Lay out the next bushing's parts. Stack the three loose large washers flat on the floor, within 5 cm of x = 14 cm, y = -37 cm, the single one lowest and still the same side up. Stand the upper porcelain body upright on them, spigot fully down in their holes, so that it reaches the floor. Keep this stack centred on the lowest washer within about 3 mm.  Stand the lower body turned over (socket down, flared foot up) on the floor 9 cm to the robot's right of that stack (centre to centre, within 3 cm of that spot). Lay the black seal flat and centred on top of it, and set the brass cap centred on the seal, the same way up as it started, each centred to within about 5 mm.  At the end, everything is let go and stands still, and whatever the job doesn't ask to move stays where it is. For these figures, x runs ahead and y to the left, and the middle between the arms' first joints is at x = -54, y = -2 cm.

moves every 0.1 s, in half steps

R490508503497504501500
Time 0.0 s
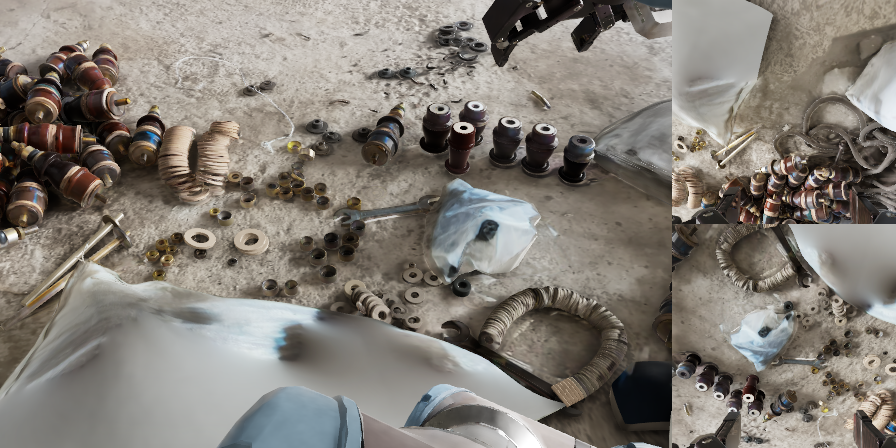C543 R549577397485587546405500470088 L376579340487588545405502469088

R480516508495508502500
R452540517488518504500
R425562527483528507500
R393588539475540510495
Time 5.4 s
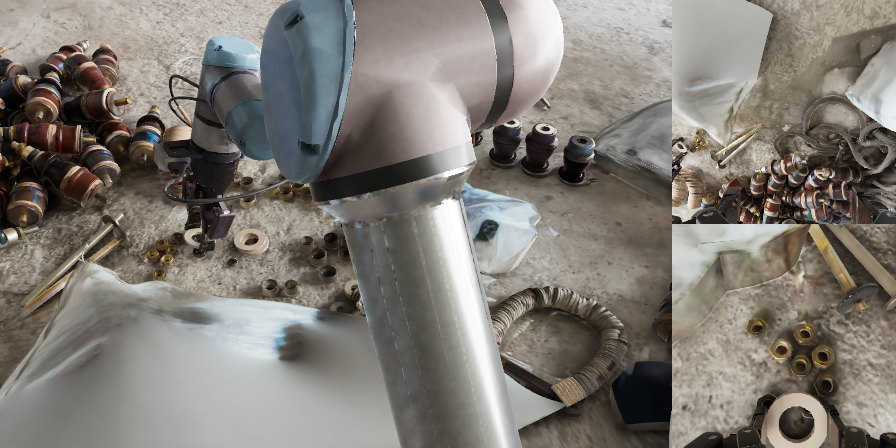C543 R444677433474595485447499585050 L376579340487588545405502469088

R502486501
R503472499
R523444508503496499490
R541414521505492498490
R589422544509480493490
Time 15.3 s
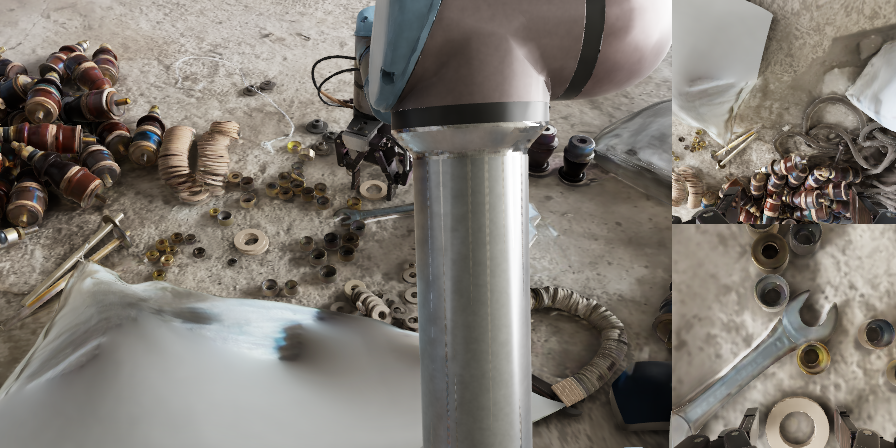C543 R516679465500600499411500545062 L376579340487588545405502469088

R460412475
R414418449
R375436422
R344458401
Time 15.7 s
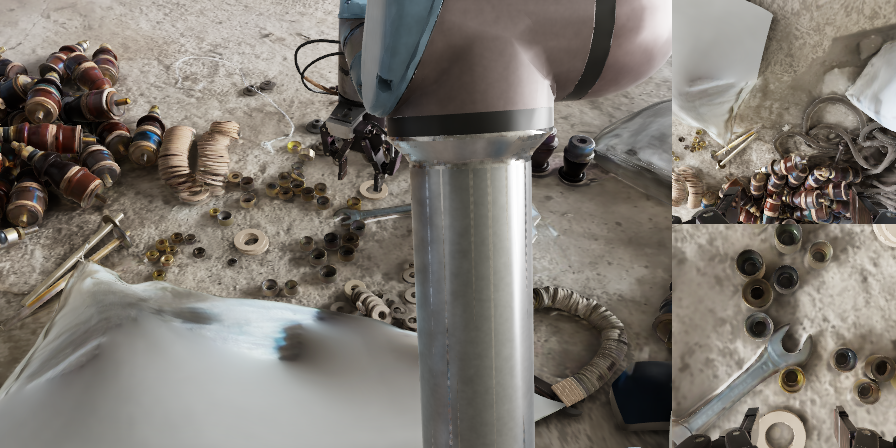C543 R508670460500600500411500545062 L376579340487588545405502469088

R326476386
R315486380500500500505
R311490379500500500505
R320500384500500500506
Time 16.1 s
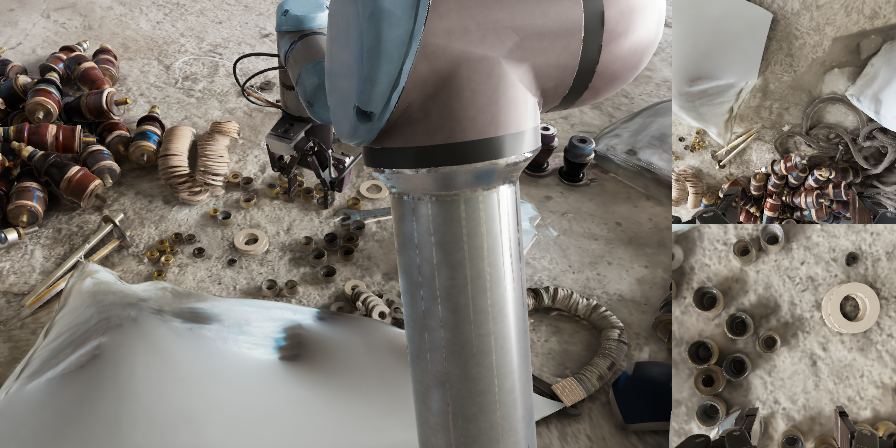C543 R486669446500600499411500546063 L376579340487588545405502469088

R331508390502500501506
R365516413
R397522432
R435518456
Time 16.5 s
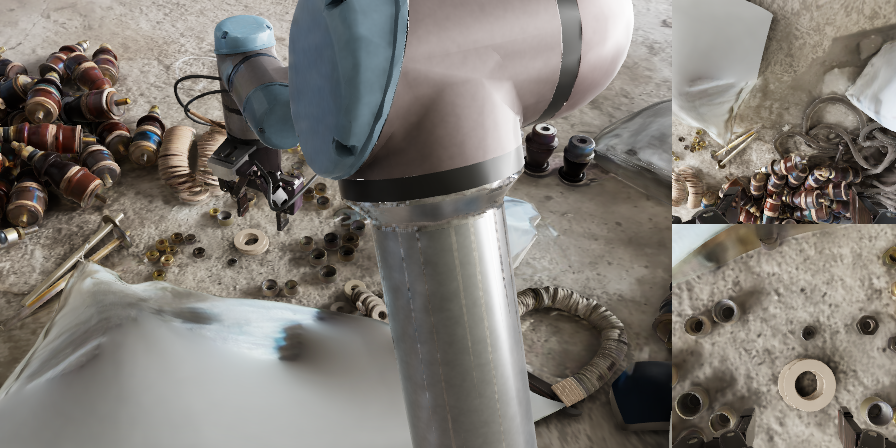C543 R469670435500600500411500546067 L376579340487588545405502469088

R461514474
R479508486
R488504492
R493500495
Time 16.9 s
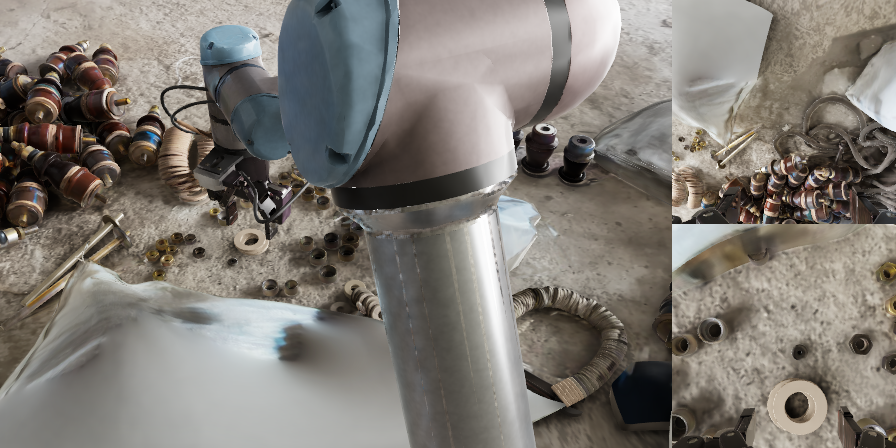C543 R466672433500600500411500546067 L376579340487588545405502469088

R495500496
hold
hold
hold
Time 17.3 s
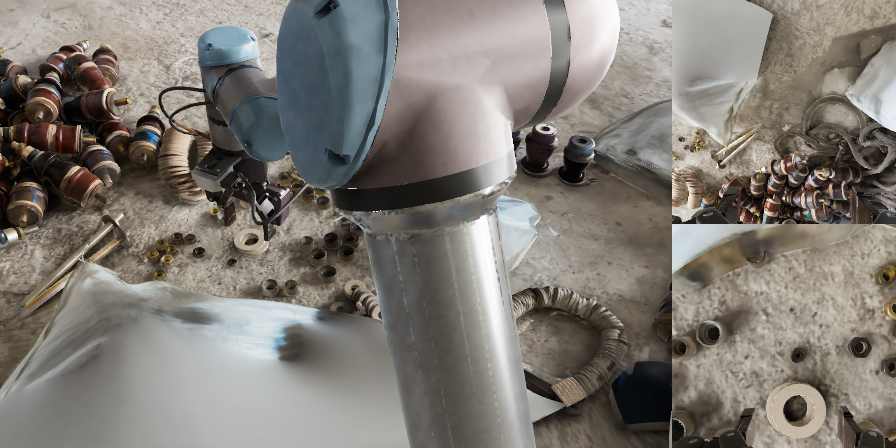C543 R465672432500600500411500546067 L376579340487588545405502469088

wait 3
R501508503500502500500
R501518503498504499500
R501526503
R502536501
R501534503
R502530501
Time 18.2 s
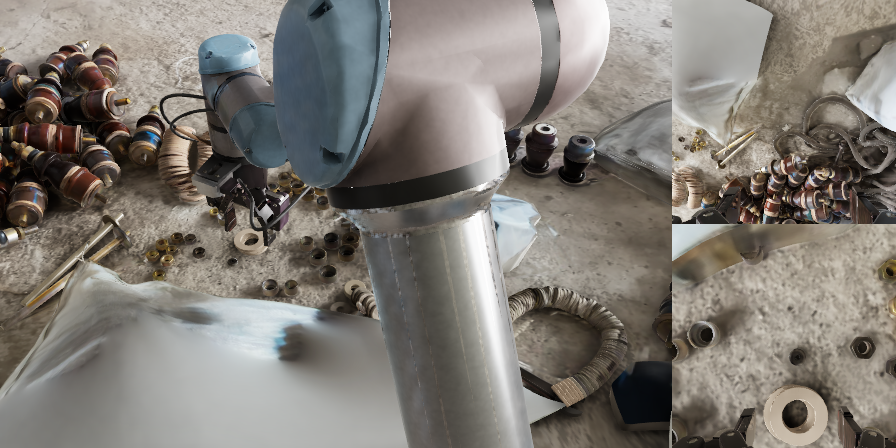C543 R465675432500600500412500547067 L376579340487588545405502469088

R502526501
R502520501
R502516501
R502512501
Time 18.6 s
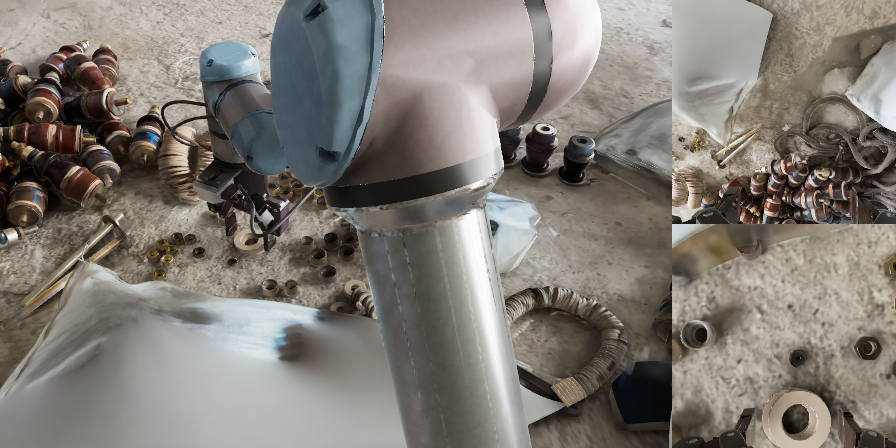C543 R465677432500600500412500547067 L376579340487588545405502469088

R502508501500502500500
R502506501
R502504501500502500460
R502502501500502500460
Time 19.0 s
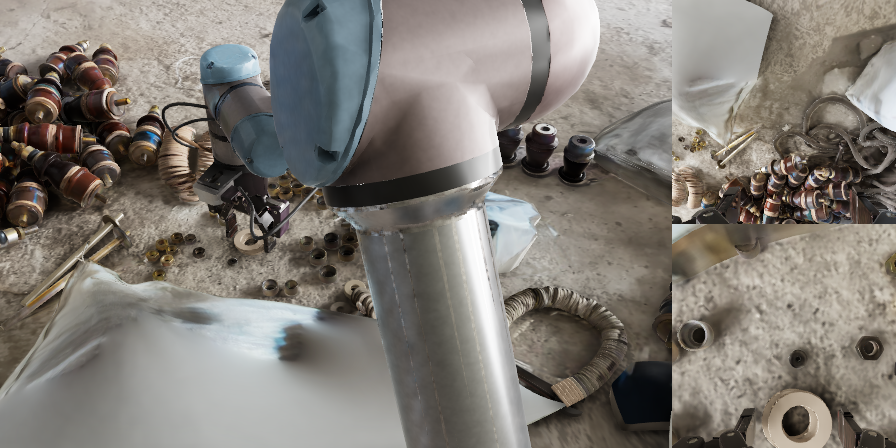C543 R465678432500600500412500547067 L376579340487588545405502469088

R502502501500500500460
hold
R500500500500500500460
R500500500500500500460
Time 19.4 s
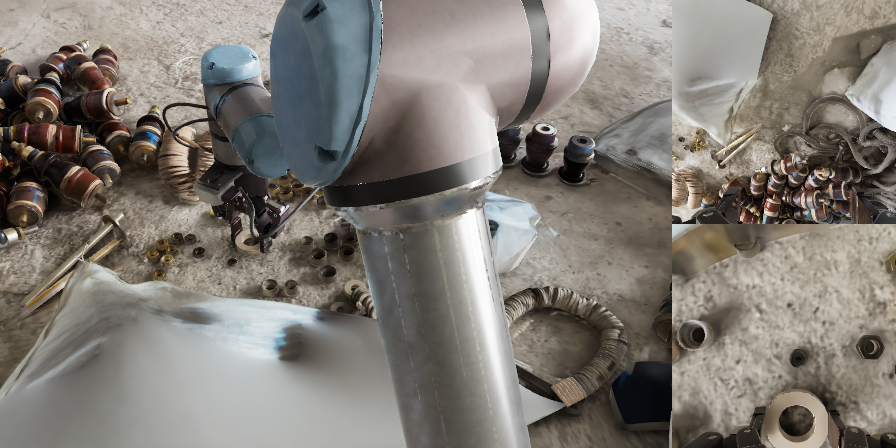C543 R465679433500600500412500548050 L376579340487588545405502469088

R500500500500500500460
R500486500500500500460
R500470500
R521438514
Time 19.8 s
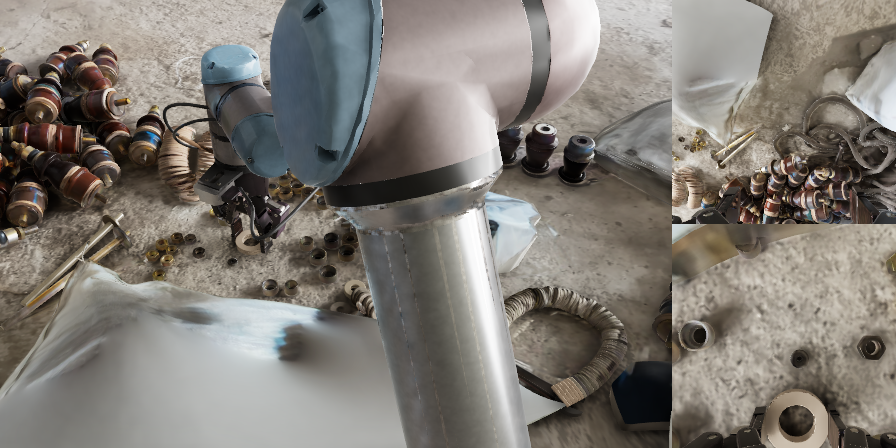C543 R466678432500600499412500548050 L376579340487588545405502469088

R539406528
R581412558
R622430583
R653456602
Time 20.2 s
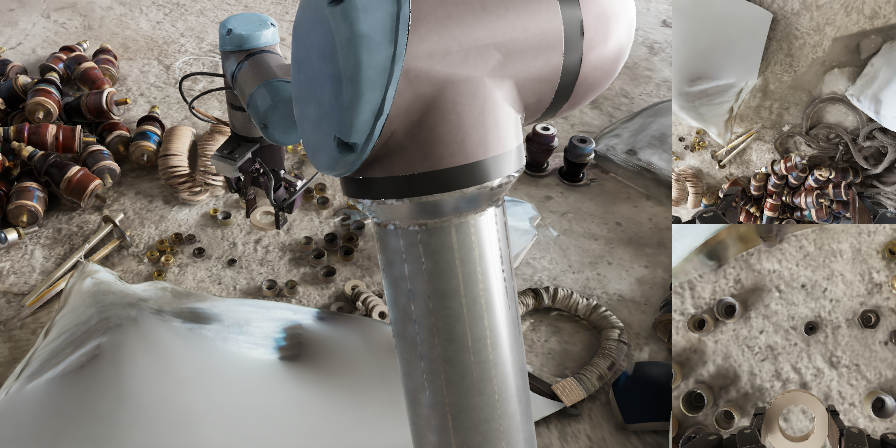C543 R474669438500600499412500548050 L376579340487588545405502469088

R672474615
R682484621
R685490624
R679498618
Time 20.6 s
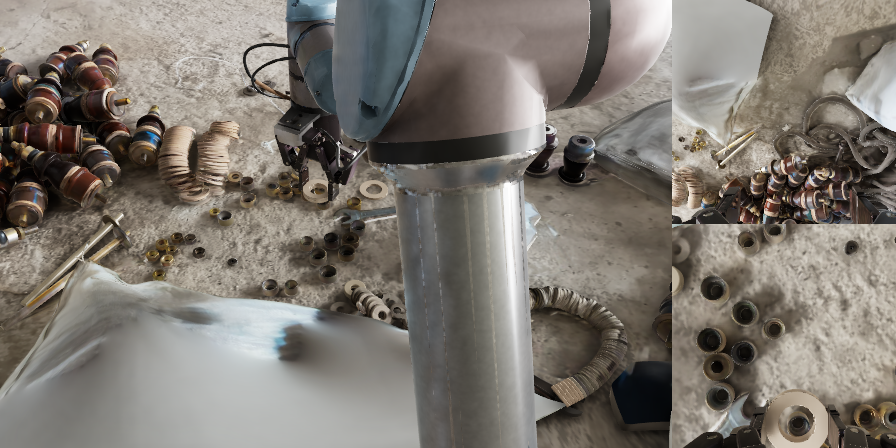C543 R495667452500600499412500548050 L376579340487588545405502469088

R670504612
R638508591
R609508570
R571506546
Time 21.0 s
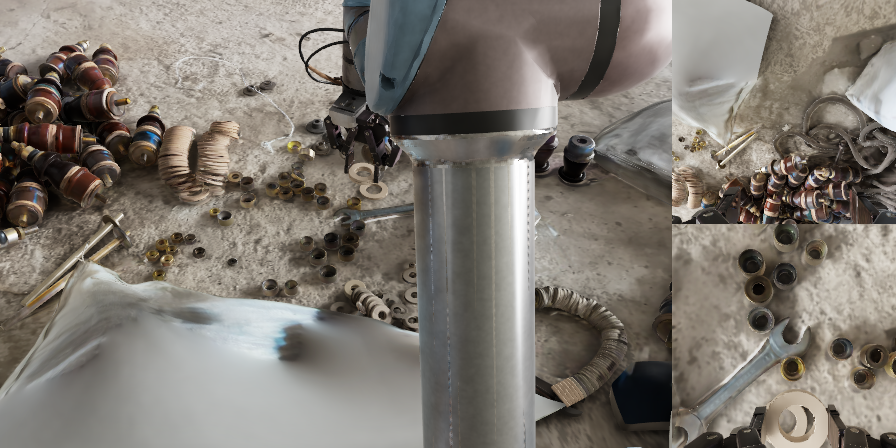C543 R513668464500600499412500548050 L376579340487588545405502469088

R543504528
R522502516
R510500508
R505498504
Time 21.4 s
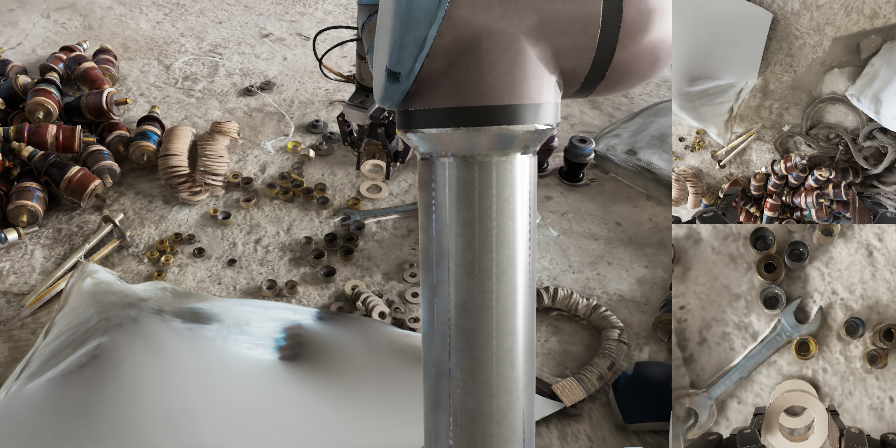C543 R517668466500600499412500548050 L376579340487588545405502469088

hold
hold
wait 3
R496512499
R496524501
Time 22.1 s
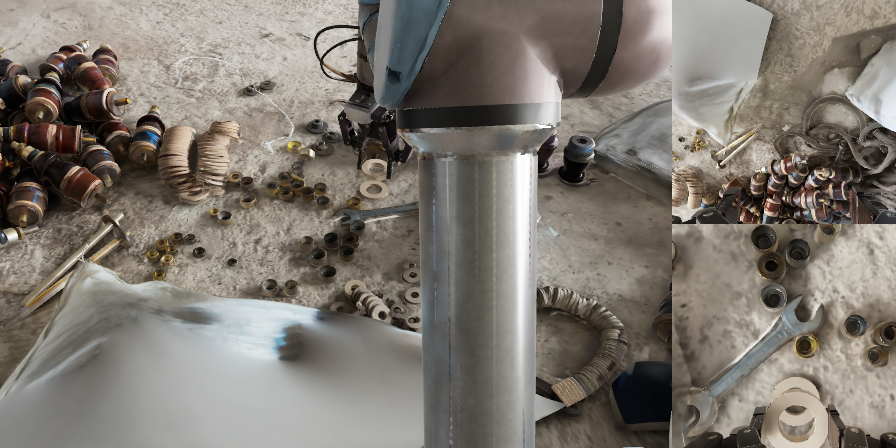C543 R517668466500600500412500548050 L376579340487588545405502469088

R494538500
R494550498
R494548498
R497544497
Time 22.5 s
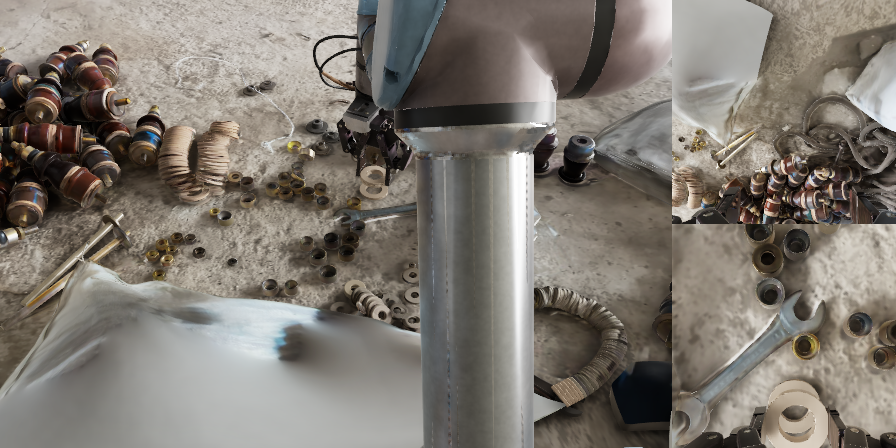C543 R516673467500600500412500548050 L376579340487588545405502469088

R497536497
R497528497
R497522497
R499516497
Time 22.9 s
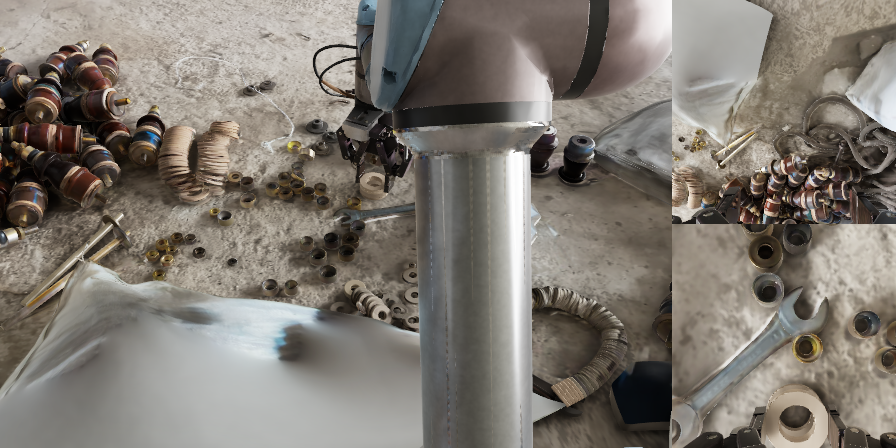C543 R516676467500600500412500548050 L376579340487588545405502469088

R499512497
R499508497
R498506499
R498504499
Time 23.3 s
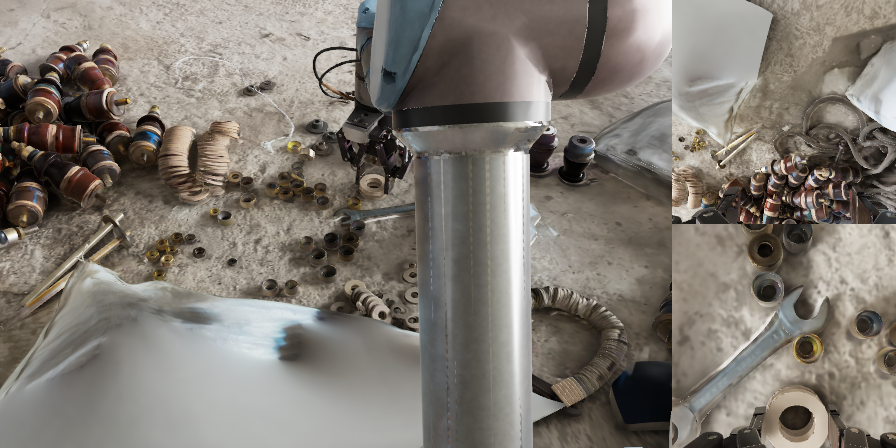C543 R516677466500600500412500548050 L376579340487588545405502469088

R498504499
hold
hold
hold
hold
hold
R502498501
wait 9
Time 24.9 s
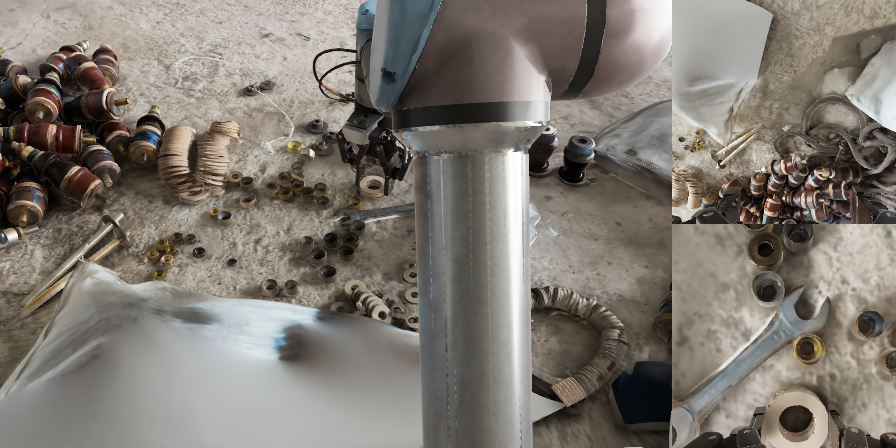C543 R516677466500600499412500548050 L376579340487588545405502469088

R500498500500500500514
R500498500500500500512
R502486501500500500512
R504474501500500500512
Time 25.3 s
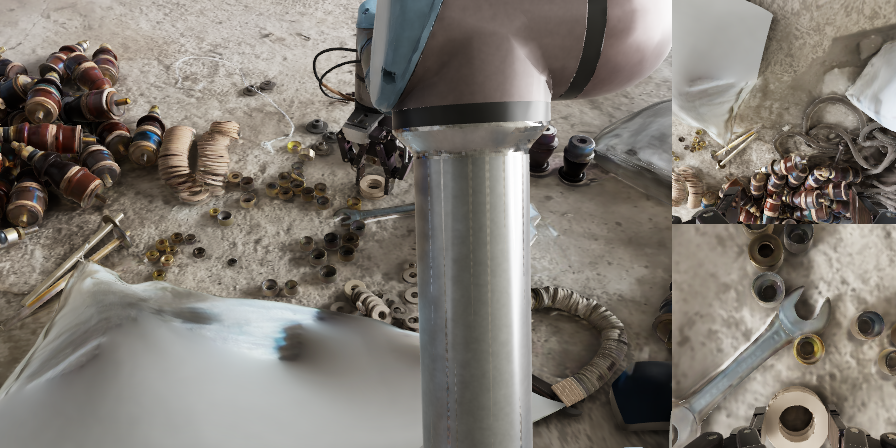C543 R516677466500600499412500548056 L376579340487588545405502469088

R508440503500500500512
R511408504
R521370507
R530340511
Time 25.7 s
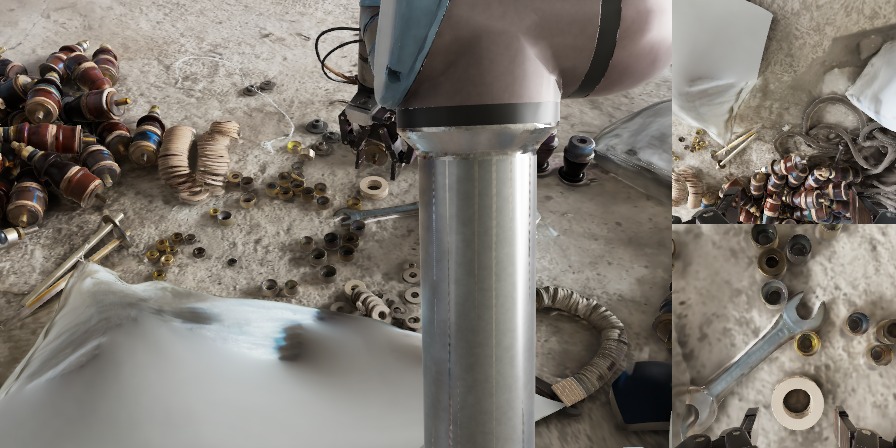C543 R518667467500600499412500548062 L376579340487588545405502469088

R570356524500496500500
R608380538500492500500
R645420553500488500500
R669452561500486500500
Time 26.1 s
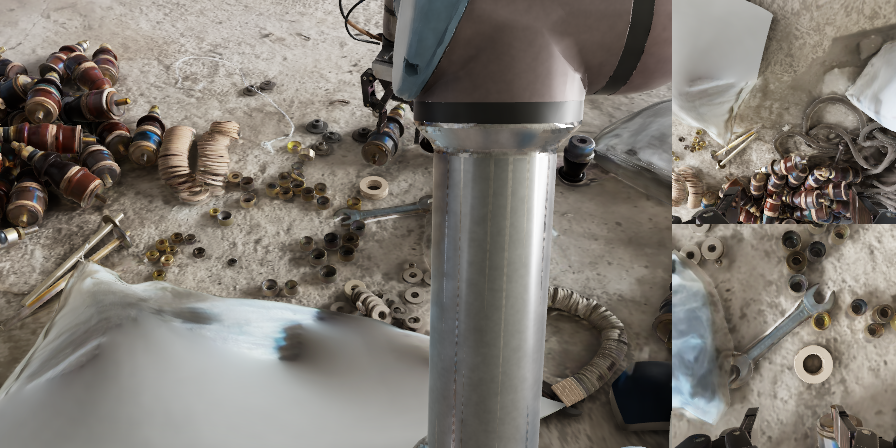C543 R529652471500600500411500545062 L376579340487588545405502469088

R671474562500486500500
R665488560500486500500
R635500549500488500500
R605502539500492500500
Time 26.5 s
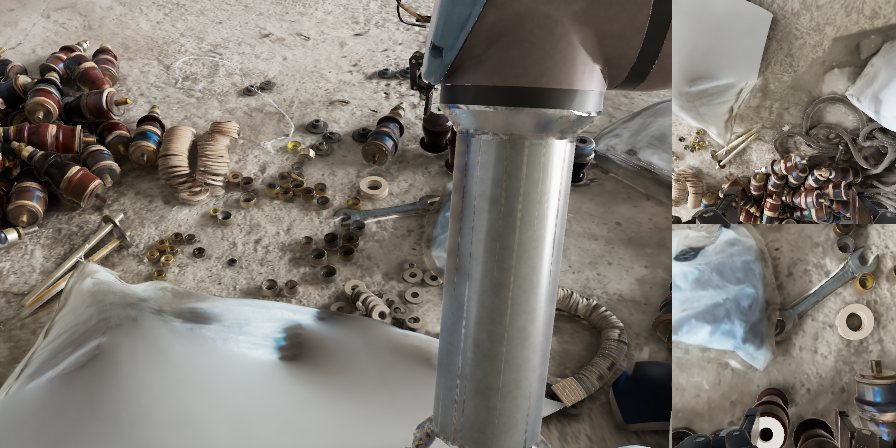C543 R548649478500600500408500540062 L376579340487588545405502469088

R570504524
R542506515
R521506507
R509506503
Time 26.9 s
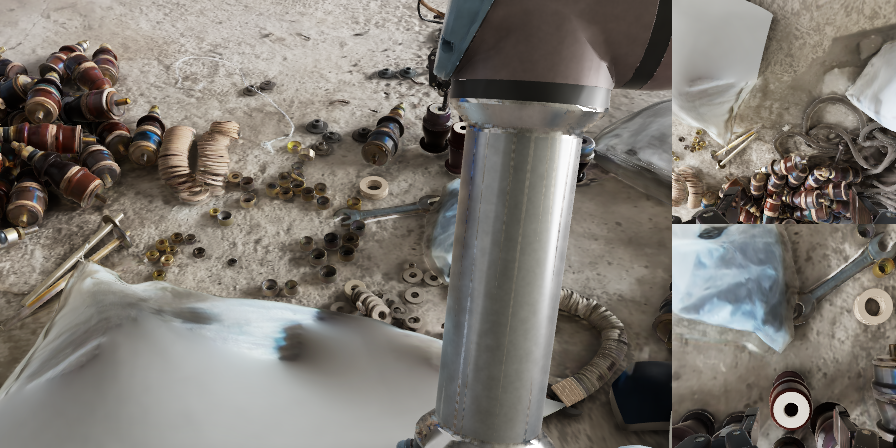C543 R554648481500600500408500539062 L376579340487588545405502469088

R504506501
R502506501
R500504500
hold
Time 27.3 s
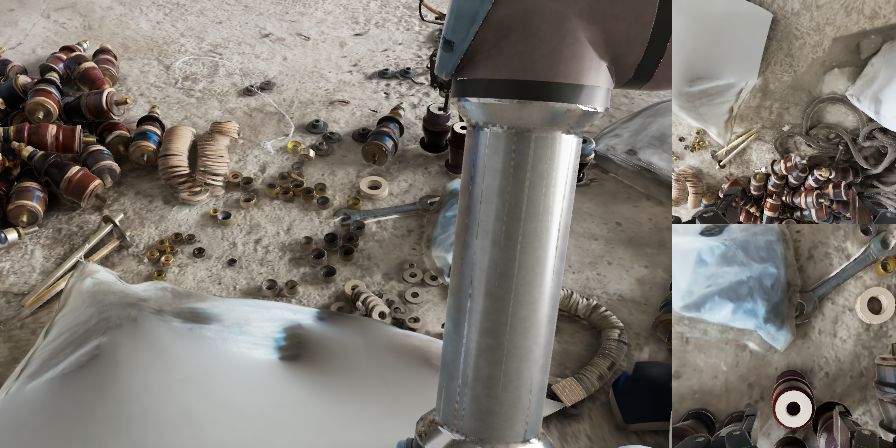C543 R555649481500600500408500539062 L376579340487588545405502469088

hold
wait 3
R500512500500500500493
R500526500500500500493
R500542500500498500493
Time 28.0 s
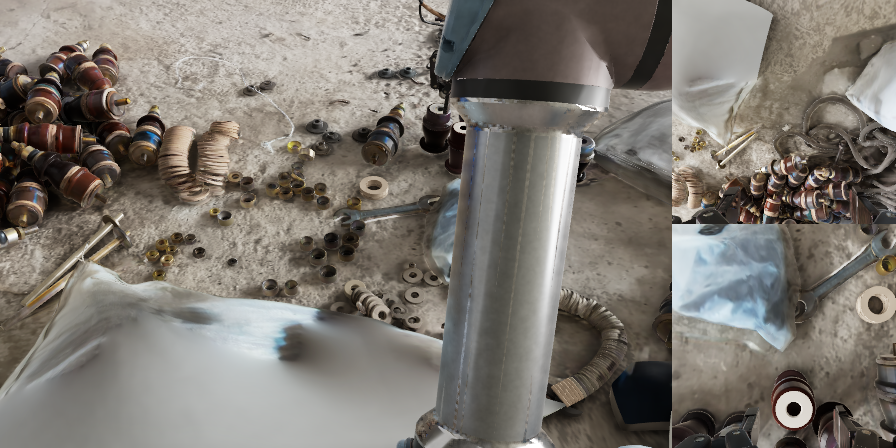C543 R555650481500600500408500539059 L376579340487588545405502469088

R500556500
R500554500
R501548498
R501538498
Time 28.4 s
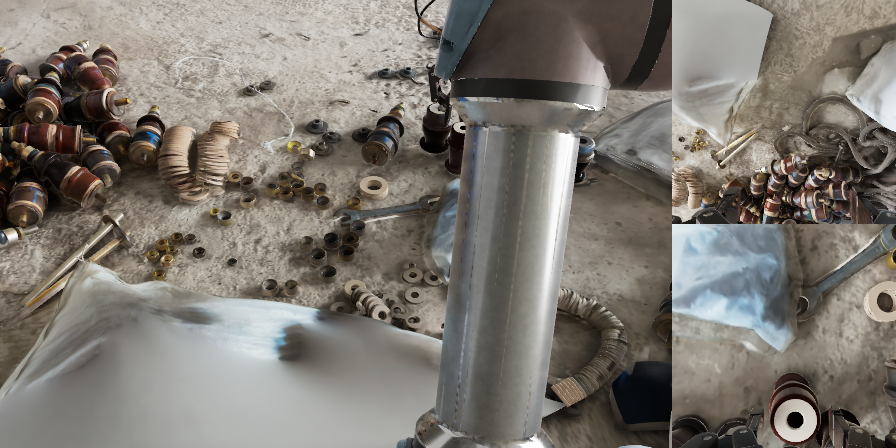C543 R555656481500600500408500538055 L376579340487588545405502469088

R501530498
R501522498
R500516500
R500510500
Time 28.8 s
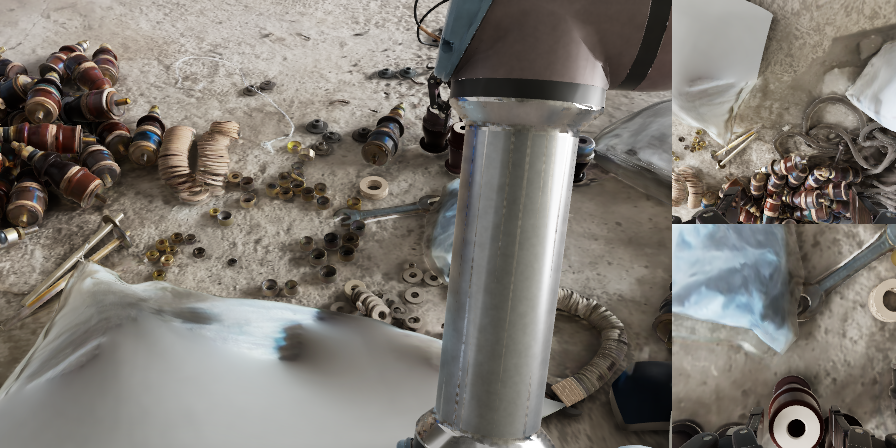C543 R555659481500600500408500538055 L376579340487588545405502469088

R500506500
R500504500500500500460
R500504500500500500460
R500502500500500500460
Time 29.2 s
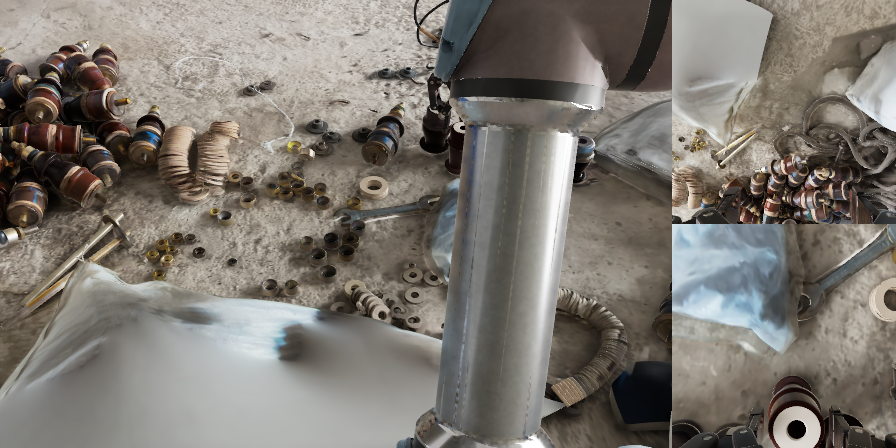C543 R555659481500600500408500538055 L376579340487588545405502469088

hold
R500500500500500500460
R500500500500500500460
R500490500500500500460
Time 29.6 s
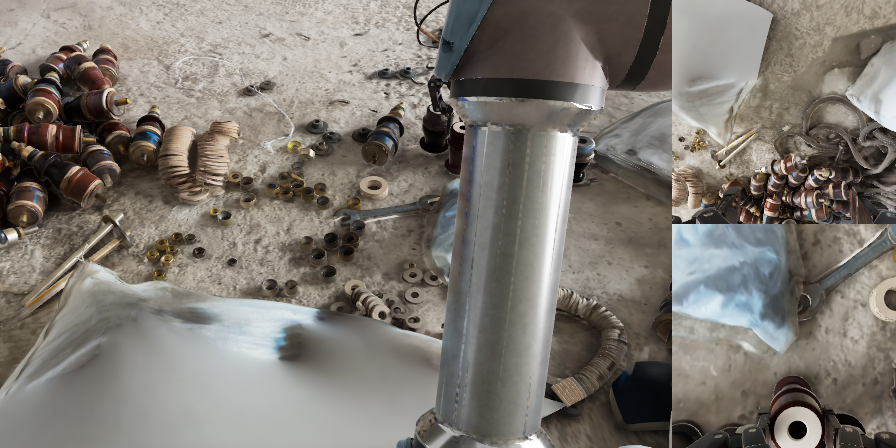C543 R555659481500600500408500538044 L376579340487588545405502469088

R500480500
R500468500
R500456500
R490434499
R480422495
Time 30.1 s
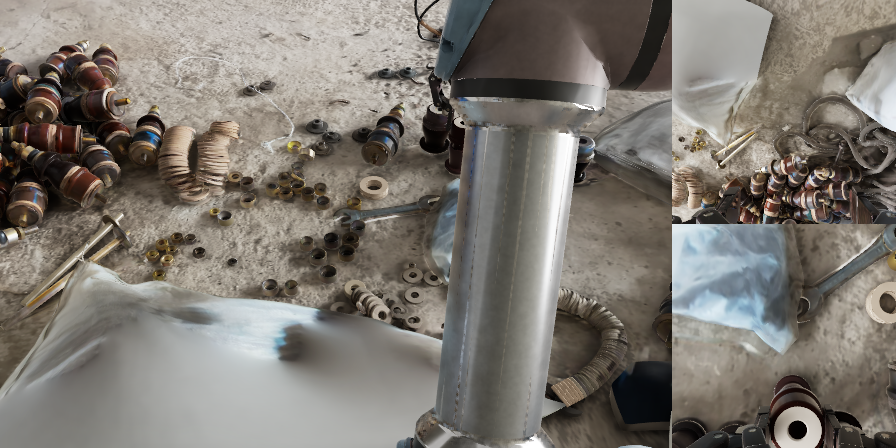C543 R555657481500600499408500538044 L376579340487588545405502469088

R433434479
R387450465
R348488451
R323520442
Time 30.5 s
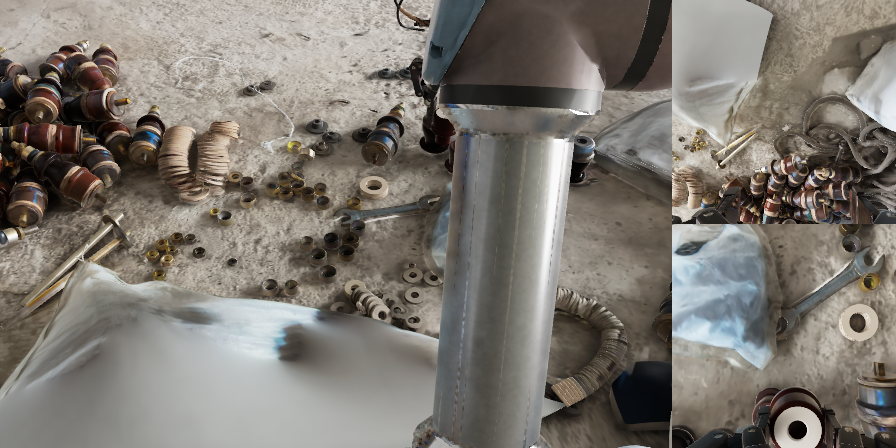C543 R544650477500600499408500538044 L376579340487588545405502469088

R323546442
R331564445
R365560455
R395552466
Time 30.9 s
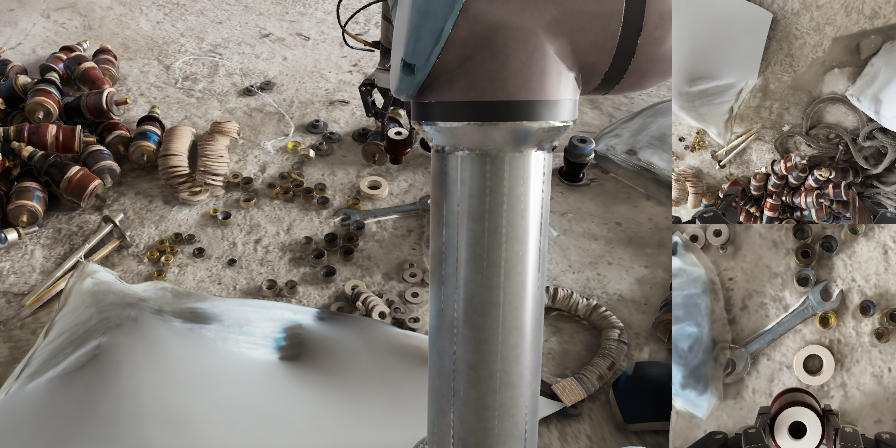C543 R524657471500600500408500538044 L376579340487588545405502469088

R432538476
R458522485
R477510492
R489504496
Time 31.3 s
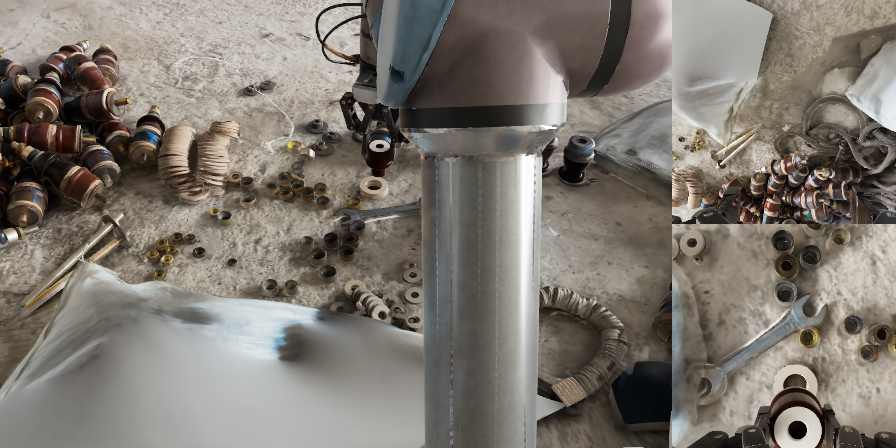C543 R518661468500600500408500538044 L376579340487588545405502469088

R494500498
hold
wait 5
R498506495
R495514490
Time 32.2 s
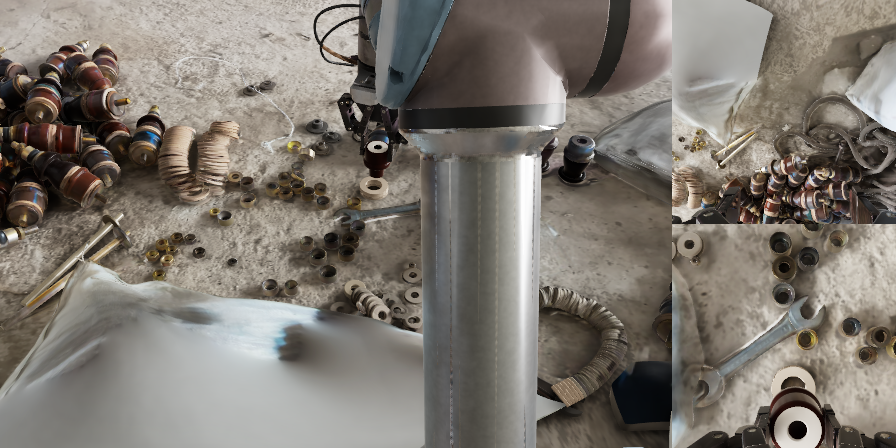C543 R517661468500600500408500538044 L376579340487588545405502469088

R493522485
R493526485
R494522487
R496514492
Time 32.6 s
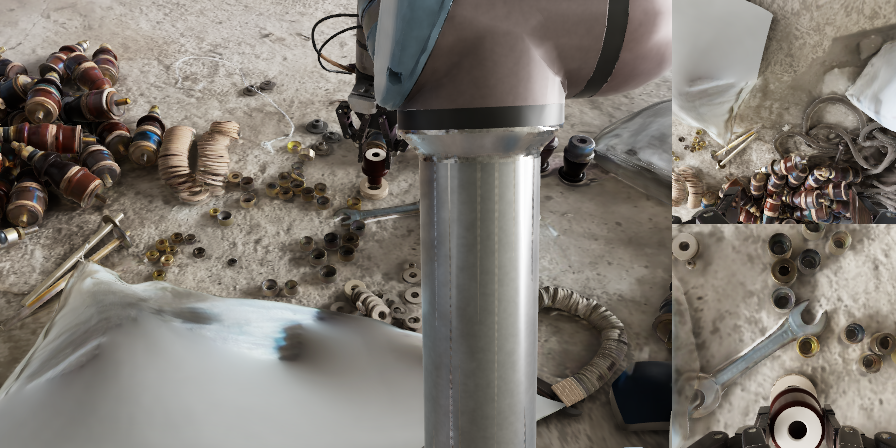C543 R516664466500600500408500538044 L376579340487588545405502469088

R498508495
R499504497
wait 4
R500504500
R500506500
R500512500
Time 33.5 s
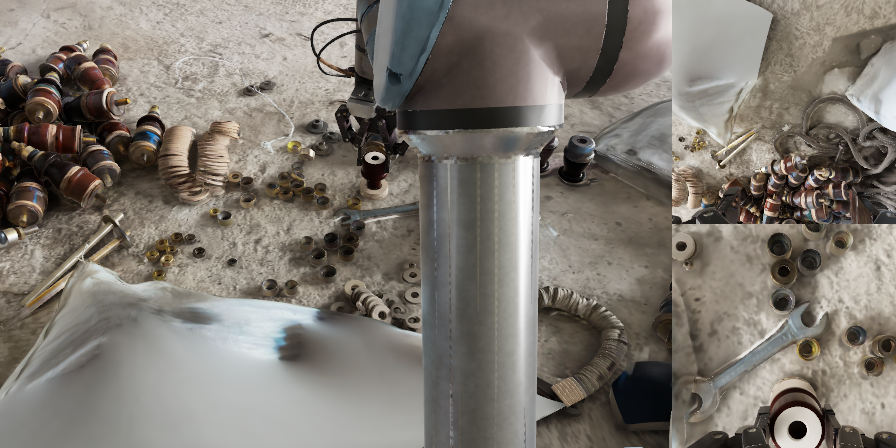C543 R516665466500600500408500538044 L376579340487588545405502469088

R500516500
R500518500
R500522500
R500522500
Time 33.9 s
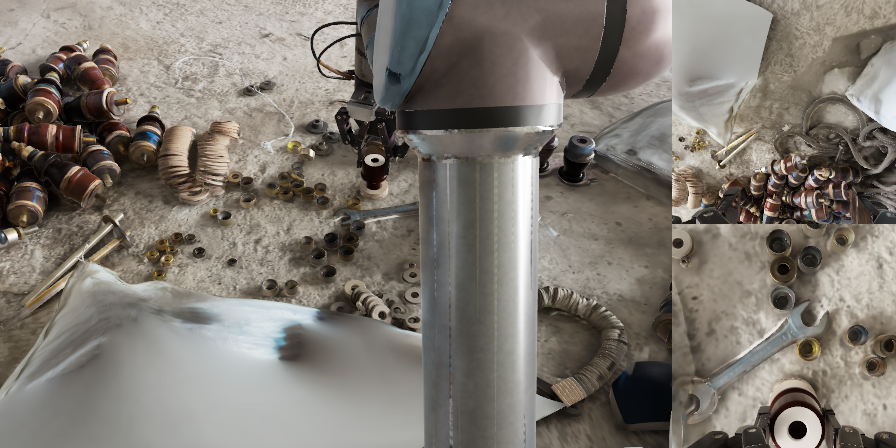C543 R516666466500600500408500538044 L376579340487588545405502469088

R500522500
R500518500
R501514498
R501510498
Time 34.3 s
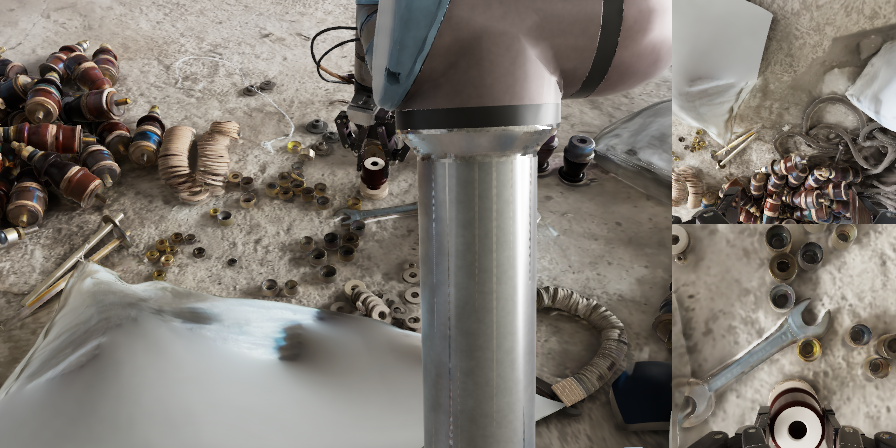C543 R516668466500600500408500538044 L376579340487588545405502469088

R501508498
R500506500
R500504500
R500504500
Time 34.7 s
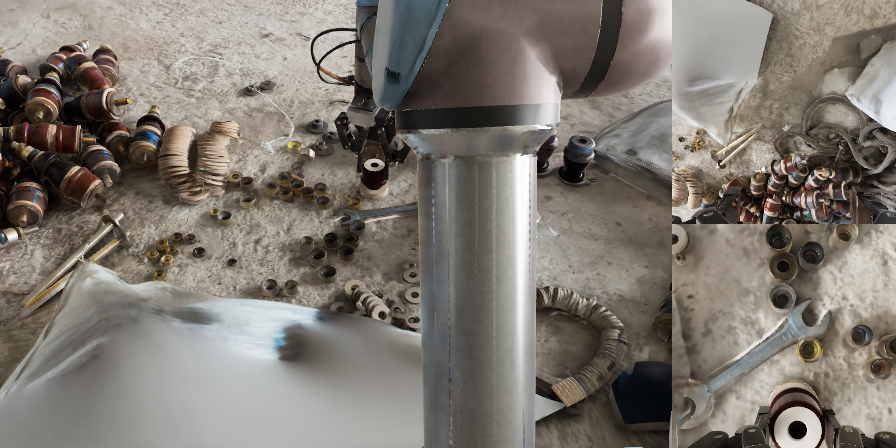C543 R516669466500600500408500538044 L376579340487588545405502469088

hold
hold
hold
hold
R502500501500500500514
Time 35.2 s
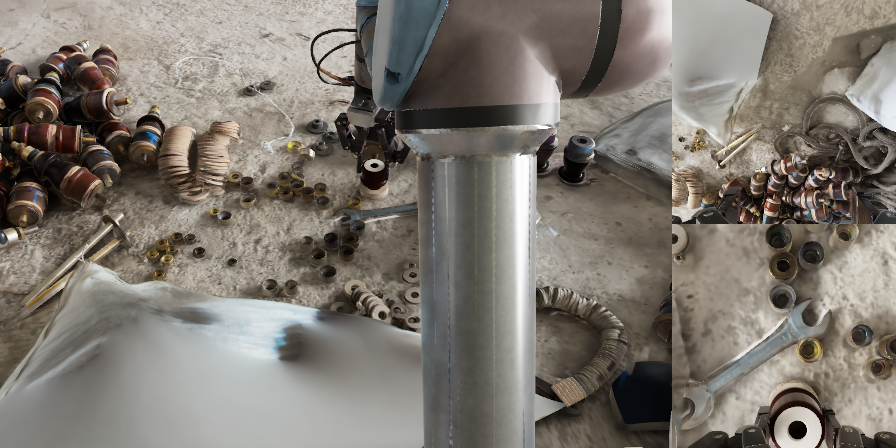C543 R516669466500600500408500538044 L376579340487588545405502469088

R502500501500500500512
R502486501500500500512
R500472500500500500512
R513440505505500498512
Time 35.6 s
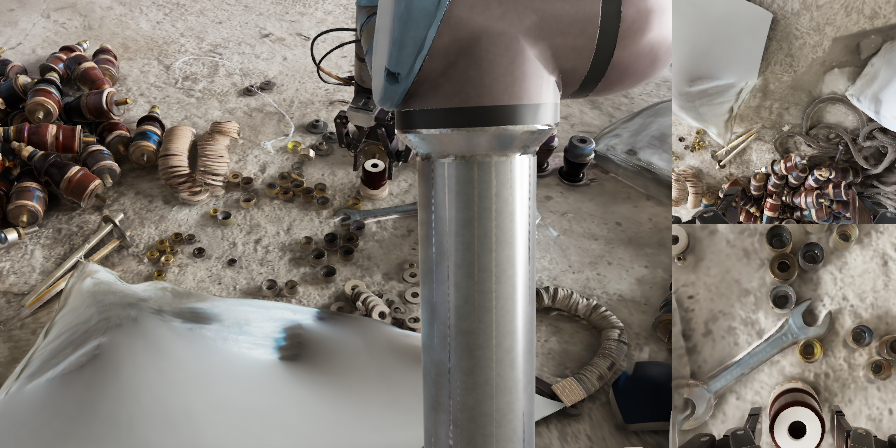C543 R516668466500600499408500538057 L376579340487588545405502469088

R528410510512500496500
R571412527542500483500
R613426541569500471500
R649456552594502463500
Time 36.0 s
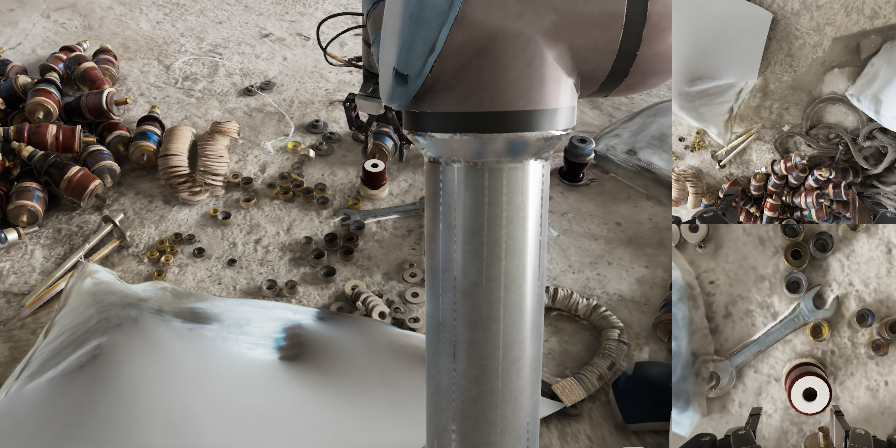C543 R523660469505599514407500538056 L376579340487588545405502469088

R676478561609502455500
R681494559607502455500
R680506554604502458500
R654508543587502463500
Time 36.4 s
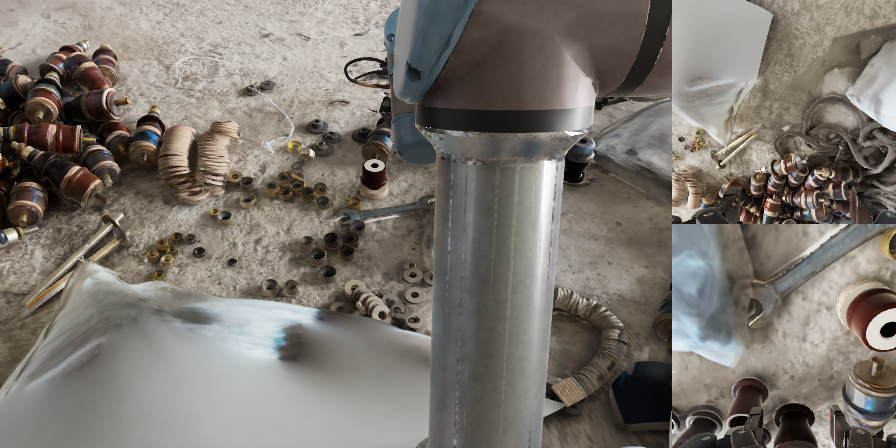C543 R541659477520584551407499538056 L376579340487588545405502469088

R629512532570502469500
R591506517550502477500
R557502507531502485500
R532500500515500493500
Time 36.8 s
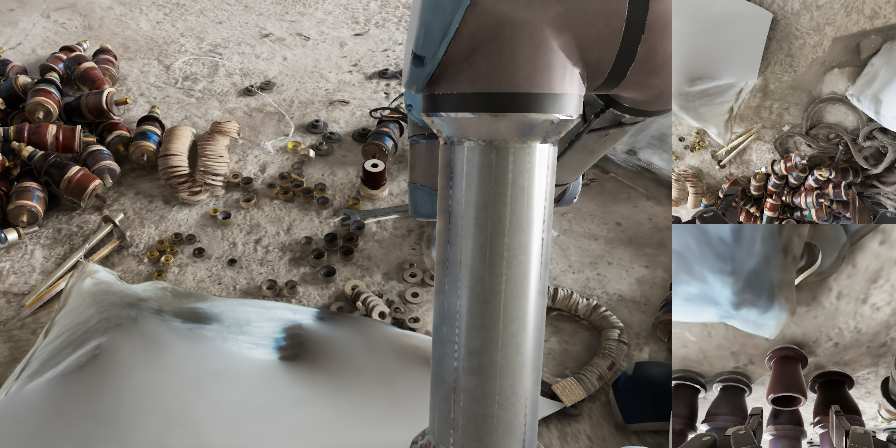C543 R553660480528567569408500538056 L376579340487588545405502469088

R517500500508500496500
R509500499
R504500499
hold
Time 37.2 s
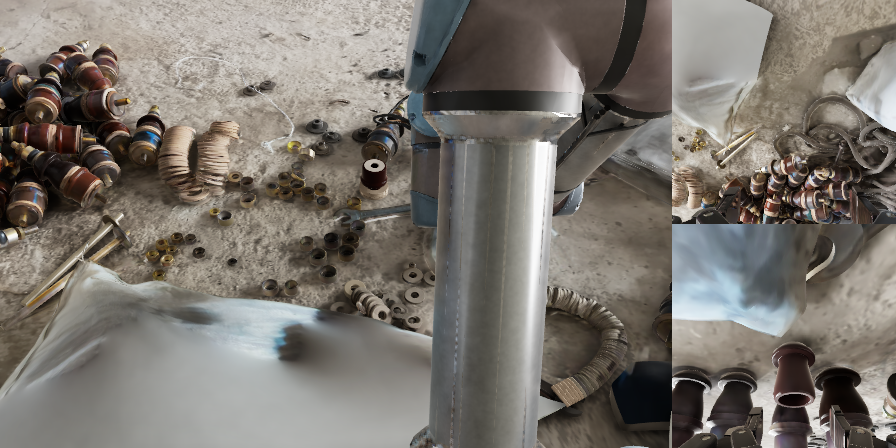C543 R555660480529564571408500538056 L376579340487588545405502469088

hold
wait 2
R504508508
R507516515
R507530517
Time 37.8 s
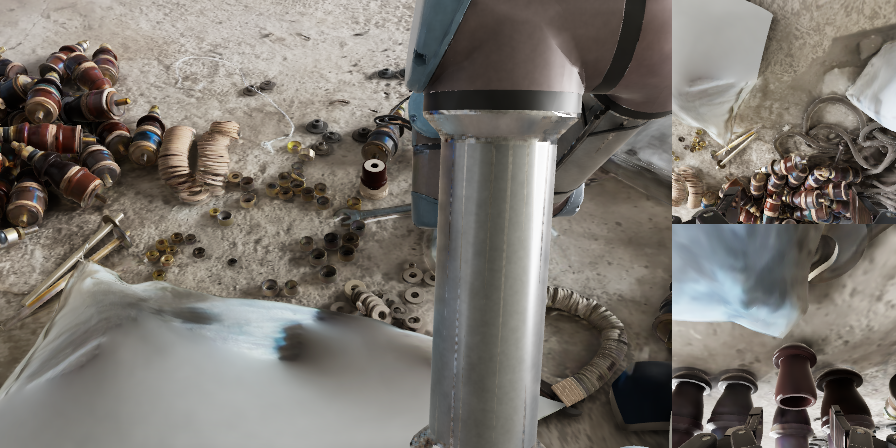C543 R555661480529565571408500538056 L376579340487588545405502469088

R505540517
R504538512
R502536507
R501528504
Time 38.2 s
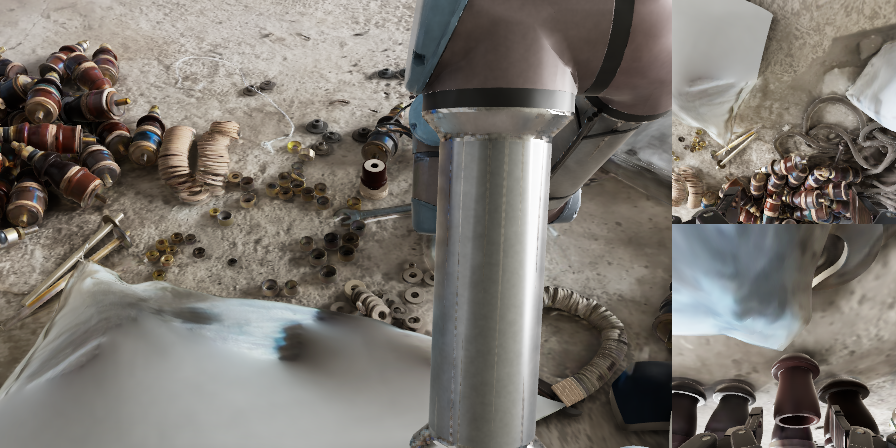C543 R556666482529565570408500538056 L376579340487588545405502469088

R501522503
R499516502
R499510502
R499506502
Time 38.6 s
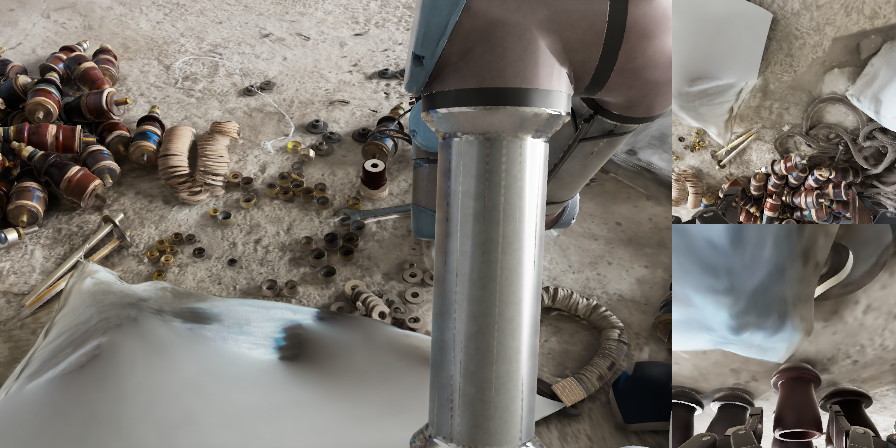C543 R556668482529565570408500538056 L376579340487588545405502469088

hold
R499500502500500500460
R499500502500500500460
R499500502500500500460
